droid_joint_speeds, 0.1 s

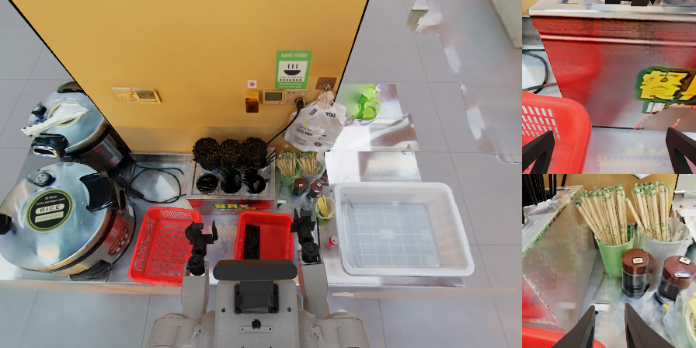R joints 25 -2 4 127 -6 -31 0, 478 -171 213, 94 12 -33, 9 -99 -9, 23. L joints -32 3 3 -126 4 27 0, 438 251 164, 92 2 -38, 2 -100 1, 89. Camera 62 -15 1444, 44 0 -90, -1 -100 -1

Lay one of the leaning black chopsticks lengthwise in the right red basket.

[-0.40, 0.04, 0.16, -0.11, -0.15, -0.12, 0.02, 0.74, 0.00, 0.00, 0.00, 0.00, 0.00, 0.00, 0.00, 0.01]
